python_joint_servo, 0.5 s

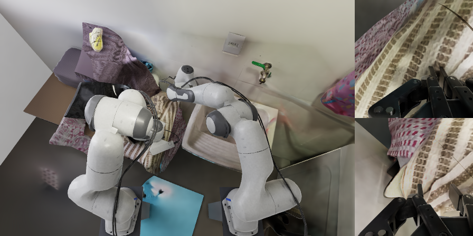R joints 17 65 11 -73 2 144 -6, 671 49 71, 2 22 -97, -42 89 19, 43. L joints -23 37 10 -141 76 179 -118, 358 172 42, 6 12 -99, -42 91 9, 10. Camera -41 32 1299, 42 -1 -91, 0 -100 1
right.servo_j([0.298, 1.139, 0.192, -1.278, 0.029, 2.520, -0.103])
right.gripper.move(0.043)
left.servo_j([-0.409, 0.640, 0.168, -2.466, 1.334, 3.116, -2.056])
left.gripper.move(0.010)

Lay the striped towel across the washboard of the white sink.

right.servo_j([0.331, 0.966, 0.203, -1.585, 0.043, 2.647, -0.047])
right.gripper.move(0.076)
left.servo_j([-0.394, 0.647, 0.149, -2.470, 1.302, 3.097, -2.031])
left.gripper.move(0.000)
